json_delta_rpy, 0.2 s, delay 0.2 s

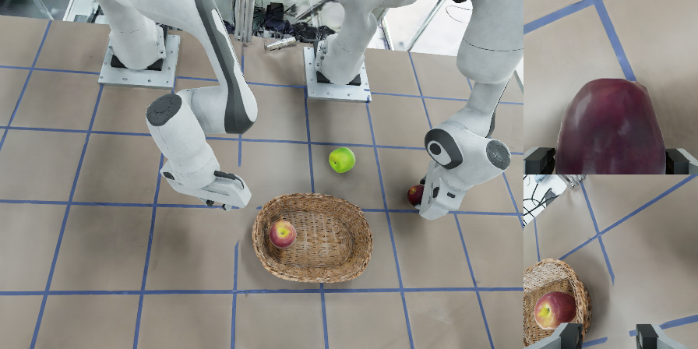R 599 -53 170, 33 33 -89, -32 -84 -43, 38. L 507 583 52, -2 1 -100, 92 -39 -2, 76. Camera 809 -25 847, -40 11 -91, 0 99 12

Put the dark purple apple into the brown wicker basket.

{"right": {"grip": 0.51}, "left": {"position": {"x": -0.1, "y": 1.1, "z": -0.3}, "grip": 1.00}}
